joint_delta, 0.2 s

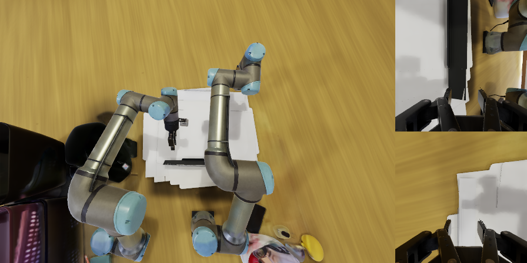R joints -94 -141 -41 -84 91 -93, 834 -426 190, 9 1 -100, -100 0 -9, 50. L joints -104 -128 -66 -123 79 -99, 456 -65 172, -75 0 -67, -67 -1 75, 50. Camera 366 -198 1035, 20 0 -98, 1 -100 1

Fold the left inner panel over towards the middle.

done
